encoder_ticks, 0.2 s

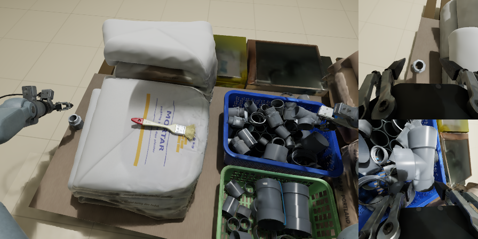R joints -140 -57 28 35 88 26 -41, 706 -535 228, 49 13 -86, 86 -24 45, 56. L joints 136 35 -47 -53 -133 13 15, 644 641 187, 63 7 -77, 19 -98 6, 86. Camera 110 -5 1036, 53 8 -84, 14 -99 0
460,1399,2366,2444,3048,2343,1578,56,3601,2441,1516,1450,540,2200,2220,86

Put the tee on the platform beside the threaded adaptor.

526,1404,2354,2501,3039,2343,1568,14,3500,2398,1548,1421,607,2202,2286,86
